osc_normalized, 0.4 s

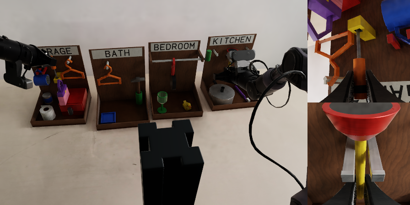R 595 -346 96, 94 6 -34, 7 -100 0, 8. L 539 281 193, 66 -38 -65, 50 87 -1, 13. Camera -132 -8 579, 76 -5 -65, -7 -100 0

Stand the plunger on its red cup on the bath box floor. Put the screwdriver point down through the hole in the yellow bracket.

[0.000, 0.000, 0.000, 0.000, 0.000, 0.000, 1.00, 0.000, -0.001, -0.068, 0.000, 0.000, 0.000, 1.00]
